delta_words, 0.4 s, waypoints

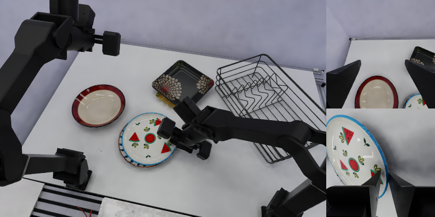R 44 677 293, -42 90 13, 85 44 -30, 13. L -198 426 527, 15 64 75, 98 1 -20, 86. Camera 709, 0 84 55, 100 -1 0

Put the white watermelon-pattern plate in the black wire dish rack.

R left 1 up 1 tipaway 0 close 13
